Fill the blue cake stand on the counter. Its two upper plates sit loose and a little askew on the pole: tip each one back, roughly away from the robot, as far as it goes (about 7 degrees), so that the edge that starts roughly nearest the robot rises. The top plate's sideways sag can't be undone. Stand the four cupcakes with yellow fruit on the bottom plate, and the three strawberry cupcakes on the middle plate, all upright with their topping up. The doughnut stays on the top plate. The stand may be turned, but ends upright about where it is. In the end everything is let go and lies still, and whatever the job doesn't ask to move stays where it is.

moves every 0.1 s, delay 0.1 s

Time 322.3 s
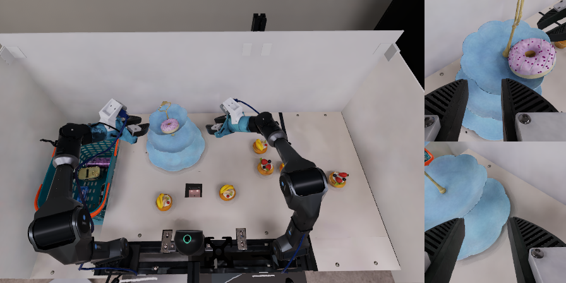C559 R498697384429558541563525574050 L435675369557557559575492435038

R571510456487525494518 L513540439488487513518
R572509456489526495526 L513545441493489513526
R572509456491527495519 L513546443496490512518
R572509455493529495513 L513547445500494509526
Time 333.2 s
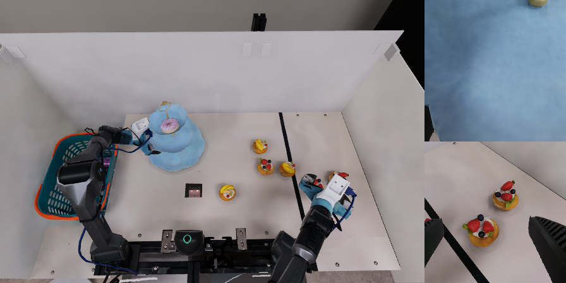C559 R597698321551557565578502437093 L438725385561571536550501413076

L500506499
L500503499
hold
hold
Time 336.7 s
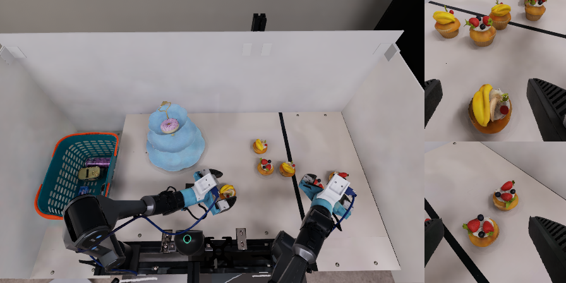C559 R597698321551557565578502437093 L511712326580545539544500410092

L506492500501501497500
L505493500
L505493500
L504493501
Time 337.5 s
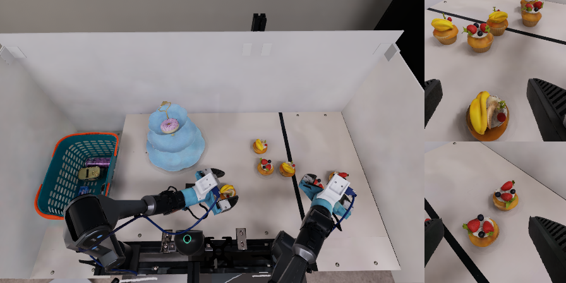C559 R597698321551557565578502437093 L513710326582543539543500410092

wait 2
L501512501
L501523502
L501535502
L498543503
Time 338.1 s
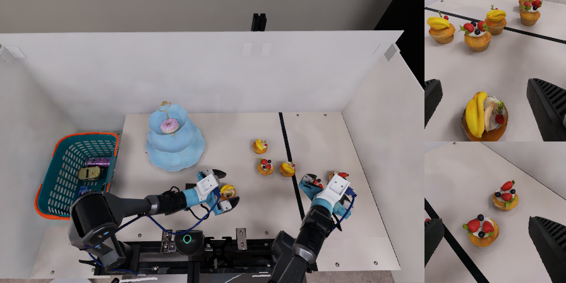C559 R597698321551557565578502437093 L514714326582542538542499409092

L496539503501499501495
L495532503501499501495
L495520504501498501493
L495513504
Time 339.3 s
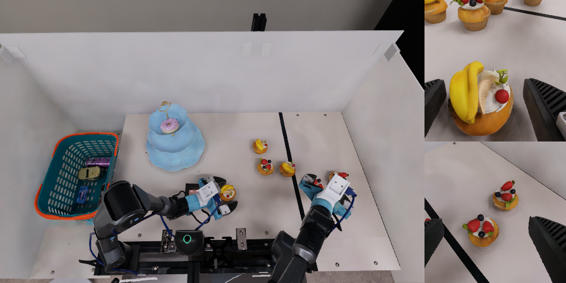C559 R597698321551557565578502437093 L514728326582543538542500409084

L498501501
hold
hold
hold
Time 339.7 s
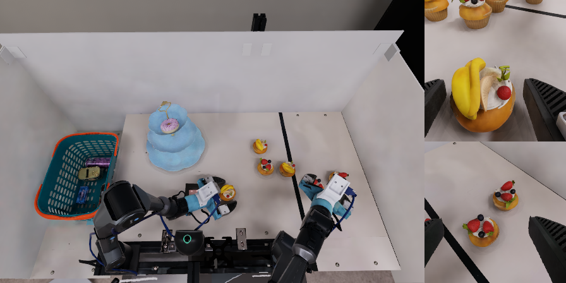C559 R597698321551557565578502437093 L514728326582543538542500409084

hold
L501500500500501500460
L501500500500501500460
L501499500500501500466
L501499499500501500474
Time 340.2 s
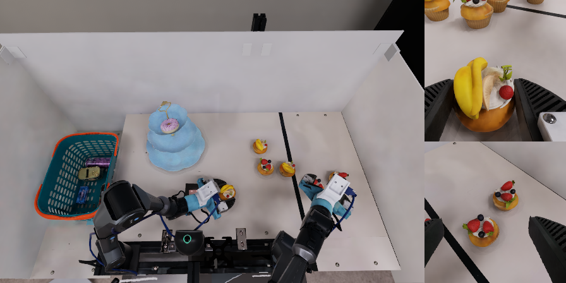C559 R597698321551557565578502437093 L513728327582543539543500410061

L502494499500501500474
L502489498500501500474
L498480501500499500490
L494472504
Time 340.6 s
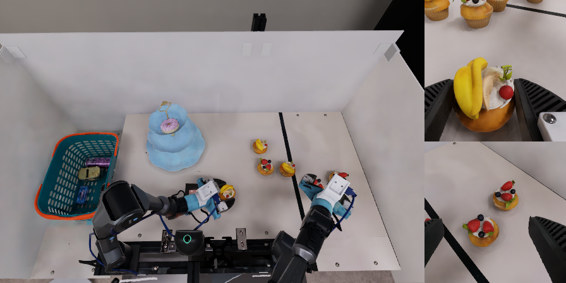C559 R597698321551557565578502437093 L513727327581544538542501409061

L479472512499491499490
L466476519499485499490
L444485525498476500490
L428492530498469500490
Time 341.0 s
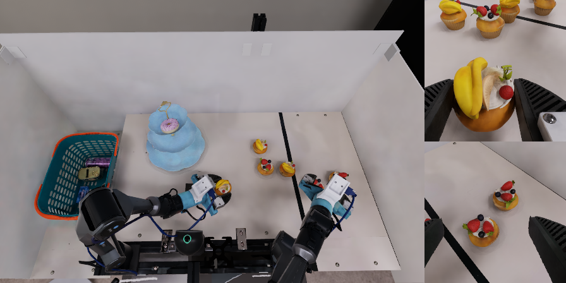C559 R597698321551557565578502437093 L509720329579543543548500412061

L419496529499465500490
L416498527500464500490
L416496525501464499490
L417494523502464498490
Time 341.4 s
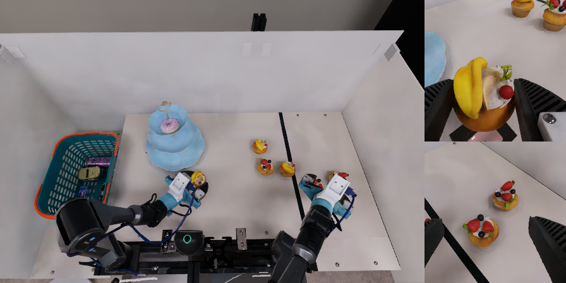C559 R597698321551557565578502437093 L480719338554545571579500439061

L419494520502464498490
L420496518502464498490
L426498516501466499490
L431500514501468499490
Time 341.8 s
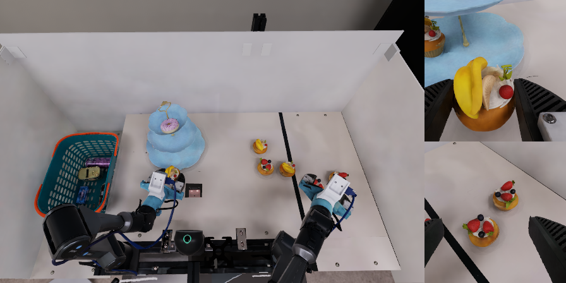C559 R597698321551557565578502437093 L454719343522544587597500475061

L450499510501476499490
L466499506501483500490
L482501503500491500490
L492501501500496501490
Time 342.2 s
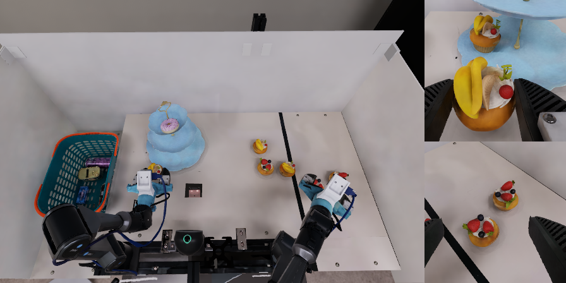C559 R597698321551557565578502437093 L439718346500543590600499500061

L497500501
L498499501
L499499501
hold
L501502508
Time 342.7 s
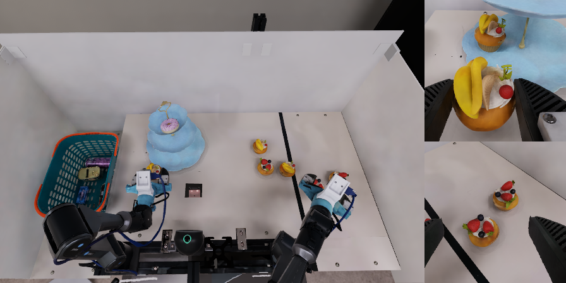C559 R597698321551557565578502437093 L438719346498543590600500503061

L503504515
L510505524
L517503530
L520502533502501498490
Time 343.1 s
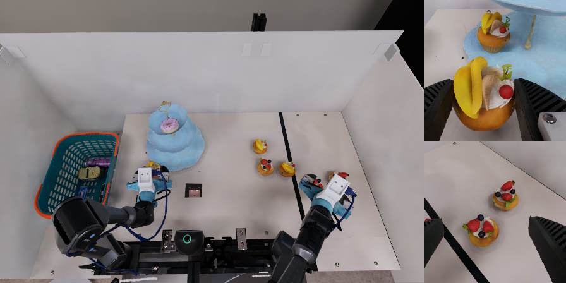C559 R597698321551557565578502437093 L437721351495544590600502505061

L521503533501502498490
L520507531
L520510529500502498490
L518511524
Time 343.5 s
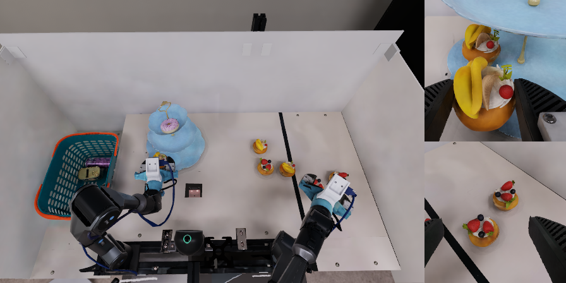C559 R597698321551557565578502437093 L442723362495542591600502505061

L516510521
L512509515
L510509511
L508508506
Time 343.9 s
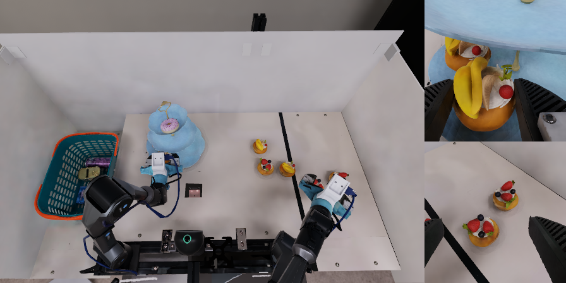C559 R597698321551557565578502437093 L445726368495542591600502505061

L506507503
L505505501499501498516
L504504500499501498516
L504504500499501498512
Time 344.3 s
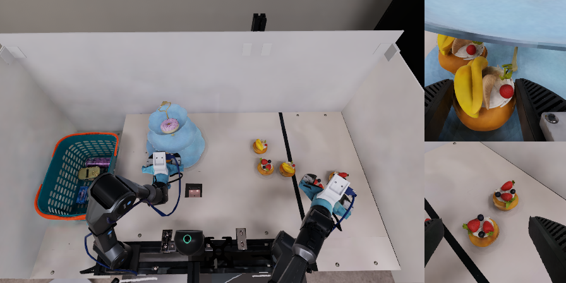C559 R597698321551557565578502437093 L446727370495542591600502504069

L504502500
L505501500
L504501500
L503501500
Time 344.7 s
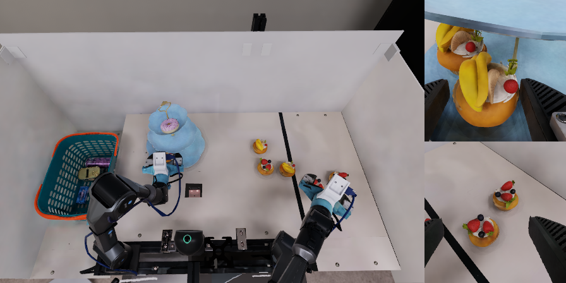C559 R597698321551557565578502437093 L446728370496542591600501504076

L502501500
hold
hold
hold
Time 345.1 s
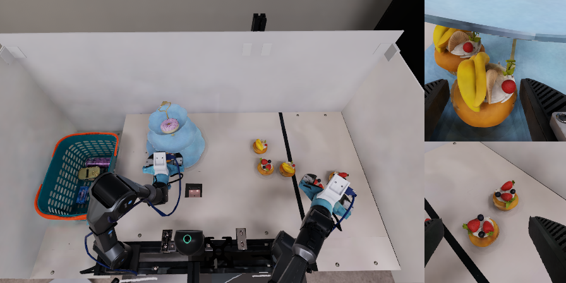C559 R597698321551557565578502437093 L447728370497542591600500503076

L501497490
L501493480
L499483462
L497473450
L498471452499500501500
L499475459499501501500
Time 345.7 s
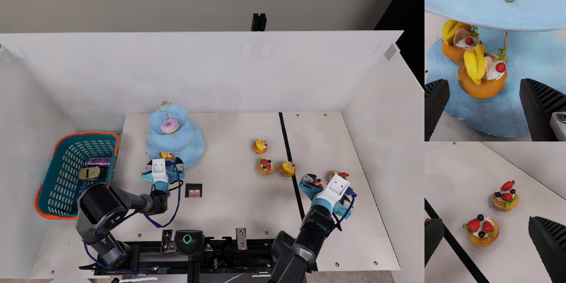C559 R597698321551557565578502437093 L449722359499542591600499502076

L511481468498506501500
L523485474498510501500
L544488481497518502506
L562489487497524503506
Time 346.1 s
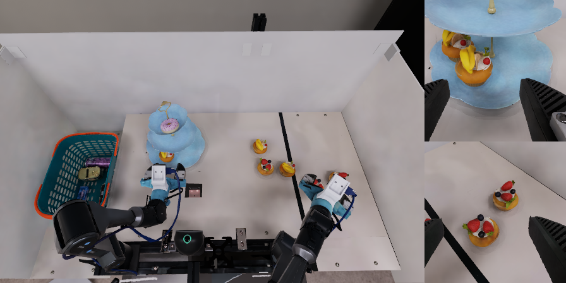C559 R597698321551557565578502437093 L453715350503542591600498497076

L578489493498527502506
L587489495499530501500
L590493496499530501506
L589496495498529502500
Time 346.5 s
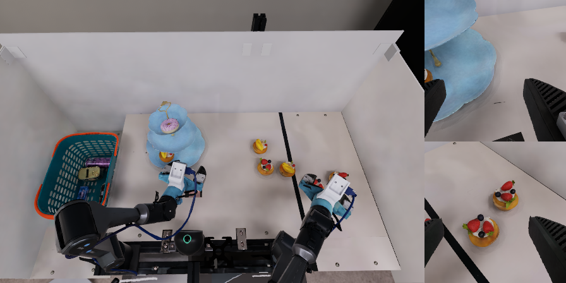C559 R597698321551557565578502437093 L479711348530545584594498467085

L588497495499526501505
L587497495500524500500
L585497495501523500500
L586497493502522499500
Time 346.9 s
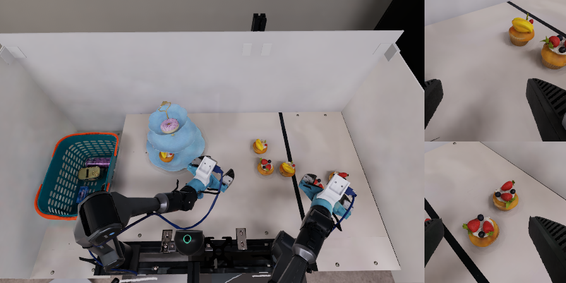C559 R597698321551557565578502437093 L508711349553547571581498441091

L585496491503521499500
L583496490503520499500
L564496491503515499500
L546496492503511499500
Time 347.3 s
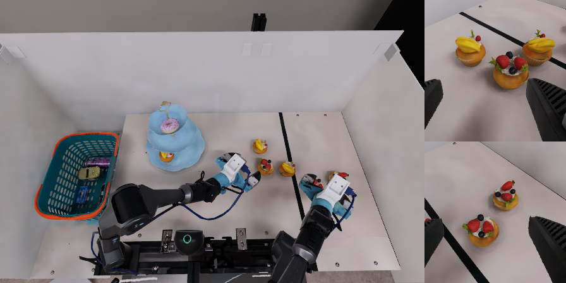C559 R597698321551557565578502437093 L535711349568544558565499424091

L524497494502506499500
L511497495501503499500
L505497496
L504497496
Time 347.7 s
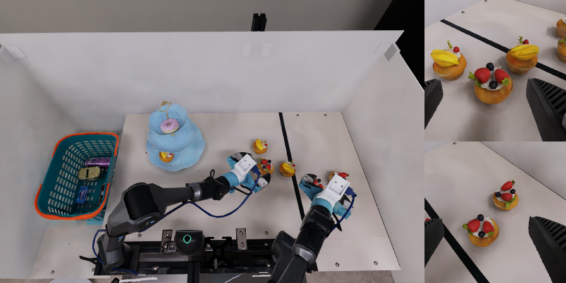C559 R597698321551557565578502437093 L543712348572543554560501420091

L503497496
L503496496
L503496497
L502497498
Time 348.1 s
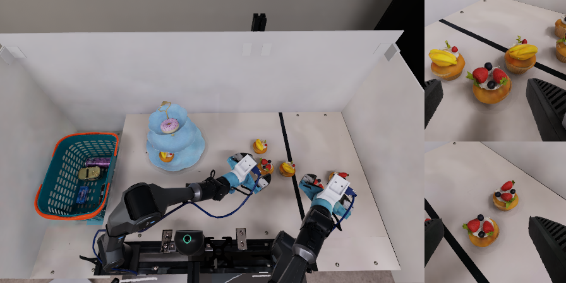C559 R597698321551557565578502437093 L543712347572543554560500420091

L501497500
L500498500
hold
L505506503
L510514506
L516526511
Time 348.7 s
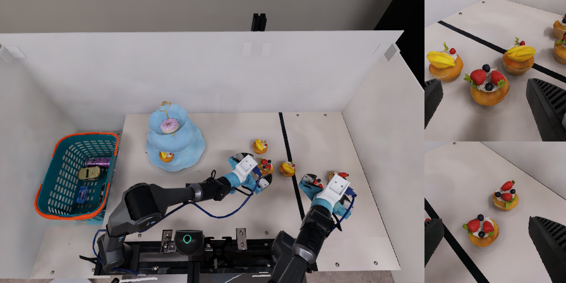C559 R597698321551557565578502437093 L545712347573543554559500419091

L519535514
L518534516
L517530517
L513521517
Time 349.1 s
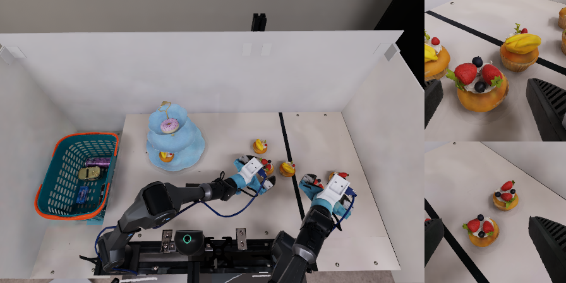C559 R597698321551557565578502437093 L551723350573544552558500419091

L511514515
L507508513501499499495
L504505511501499499495
L500502508
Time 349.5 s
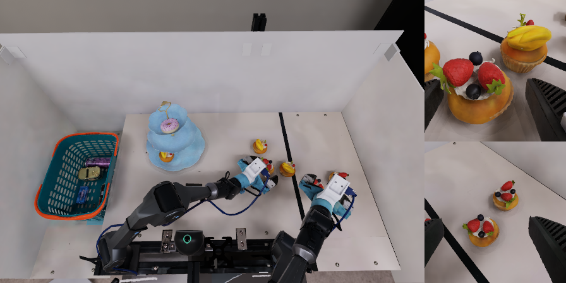C559 R597698321551557565578502437093 L555728353573544553558500419088

L498502506
L498501505
L498502505
L498502505
L498501504
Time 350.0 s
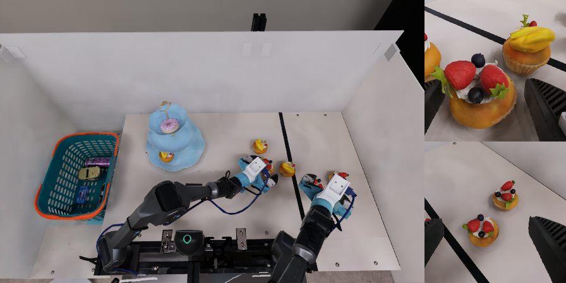C559 R597698321551557565578502437093 L555729354573543553558500419086

L499500503
L499499502
hold
hold
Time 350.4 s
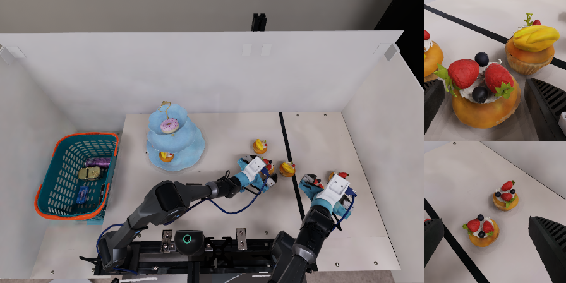C559 R597698321551557565578502437093 L555729355573543553559500419086

hold
hold
hold
L500501499500500500460
L500501499500500500460
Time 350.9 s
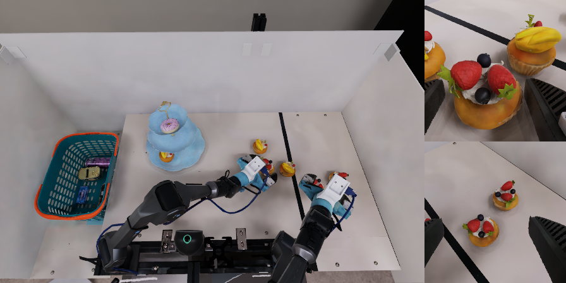C559 R597698321551557565578502437093 L555729355573543554559500419079

L500501499499500500463
L500500499500500500471
L501494499500500500471
L501489499500500500471
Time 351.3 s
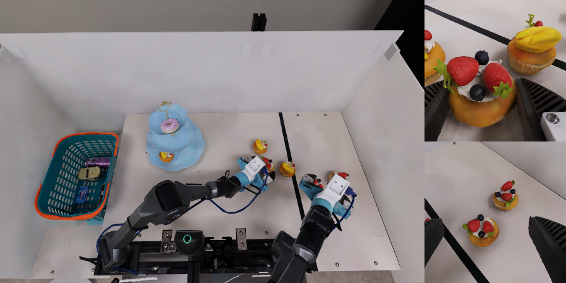C559 R597698321551557565578502437093 L555729355573543554559500420065

L496479499
L491469498499500501490
L471461497499498503490
L452459498499496506490
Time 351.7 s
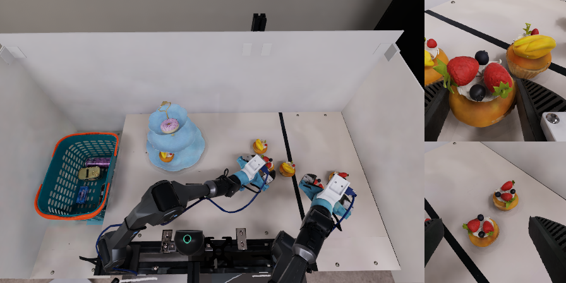C559 R597698321551557565578502437093 L553723354573543553559501419065

L434464498498495508490
L425468499497495509490
L419472497497496509490
L418475495497498509490
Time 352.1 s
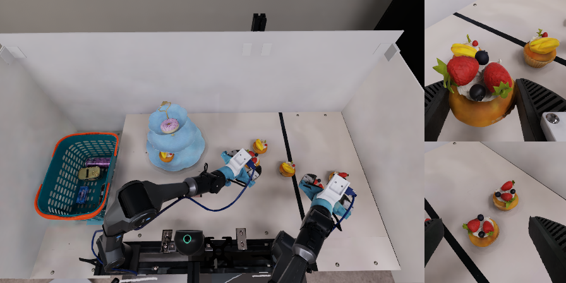C559 R597698321551557565578502437093 L533710353566549557563505422065

L418478493496500508490
L419480491496502508490
L419483489496504506490
L419485488497506506490
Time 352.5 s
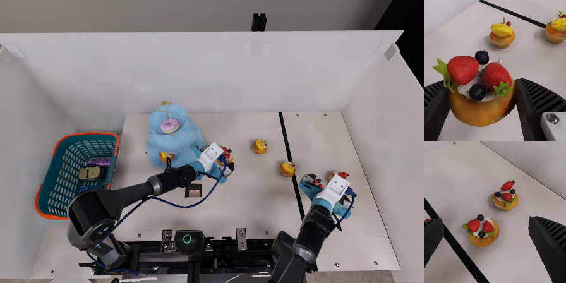C559 R597698321551557565578502437093 L505701352561556556564508423065

L420487487498508504490
L422488486498507502490
L424489487498506501490
L426490488499506502490
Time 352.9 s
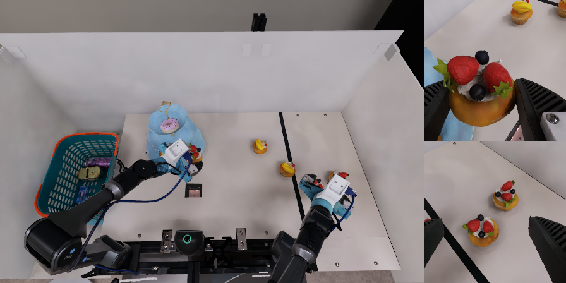C559 R597698321551557565578502437093 L476696350559560554561510421064

L428493493499505503490
L429495497499504504490
L432499507499503505490
L435499516500503506490
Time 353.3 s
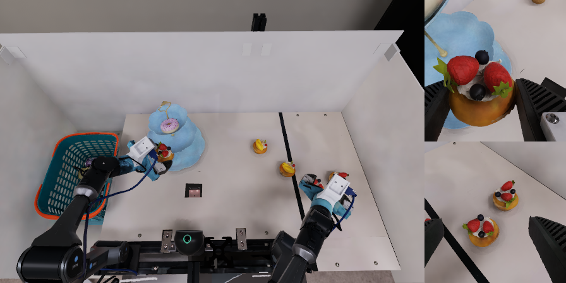C559 R597698321551557565578502437093 L449694351556563554562512422064

L445500528500504505490
L453502535500504504490
L466501541500504502490
L476500545500504501490
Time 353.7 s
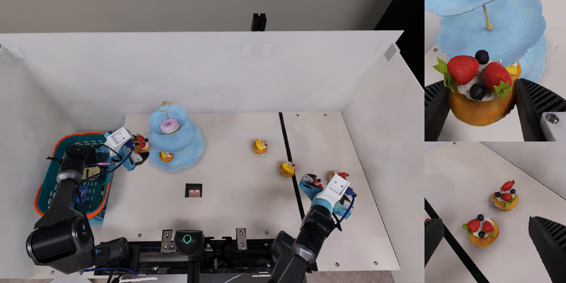C559 R597698321551557565578502437093 L427695362550567554561517423064

L490498548501504500490
L500496548501504500490
L508496536500503499490
L511497523500503498490
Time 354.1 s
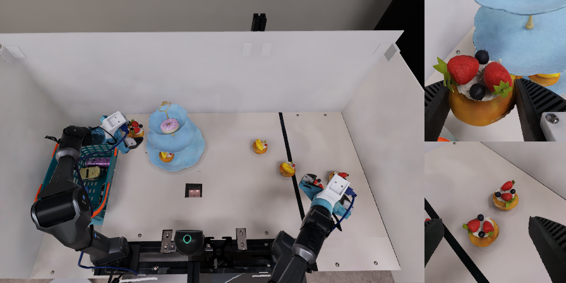C559 R597698321551557565578502437093 L421695378549568555559520422064

L509498510499502498490
L507498503
L506498500
L506498499
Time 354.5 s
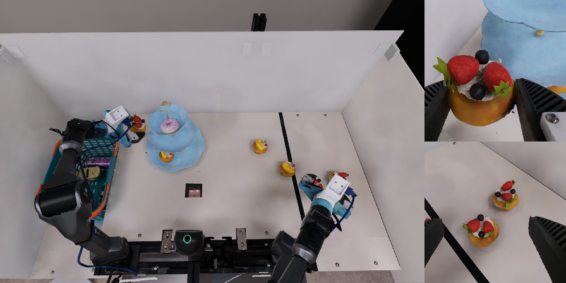C559 R597698321551557565578502437093 L422695383550568554559520422064

L507498499
L507498499
L505499499
L504499498
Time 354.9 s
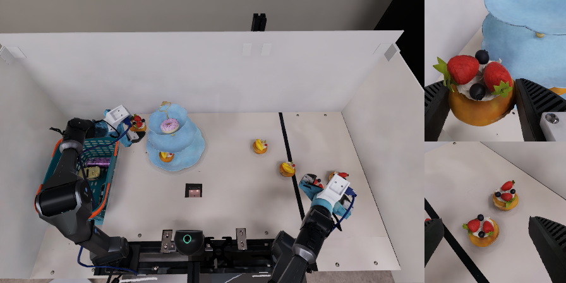C559 R597698321551557565578502437093 L422695383550568554559519421064

L503499498
L503499499
L502499499
hold
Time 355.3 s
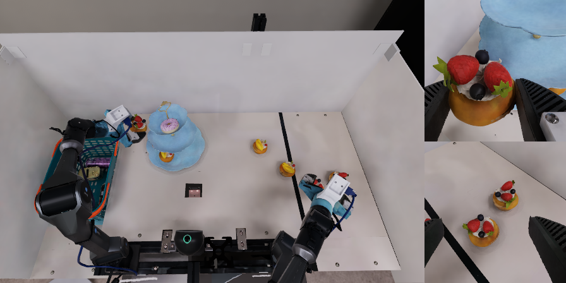C559 R597698321551557565578502437093 L423695383551568553558519421064

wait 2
L507501502
L513502503
L521505503
L525509503
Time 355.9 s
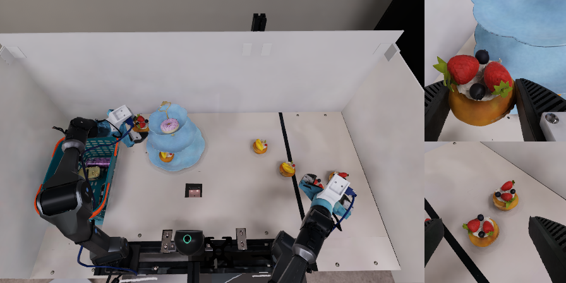C559 R597698321551557565578502437093 L427695382553567552556518419064

L526512502
L526513502
L523510501501498495490
L520507501501498491490
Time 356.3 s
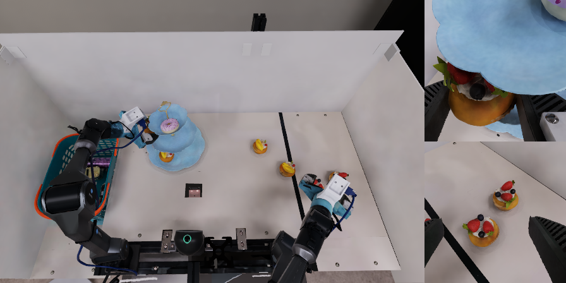C559 R597698321551557565578502437093 L437698383554567551556516419064

L515505501501498487490
L513506502501499486490
L510507502501499488490
L506508501501499491490
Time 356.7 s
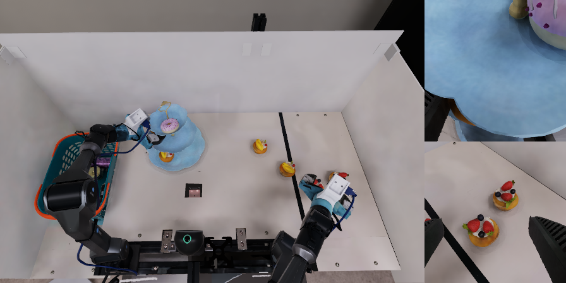C559 R597698321551557565578502437093 L443700384562558553560509420064

L503508499500500496490
L500508498
L498507498500501500516
L497506498500500500516
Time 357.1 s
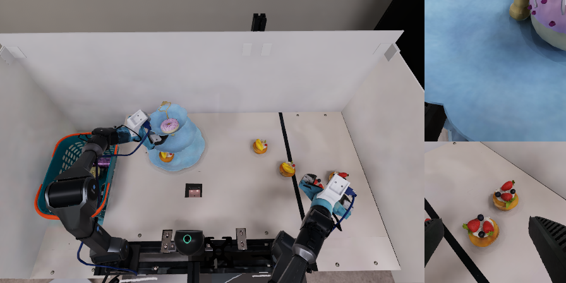C559 R597698321551557565578502437093 L445701384565554554560507421065

L498506497499500500513
L498506497
L497506497
L497506497
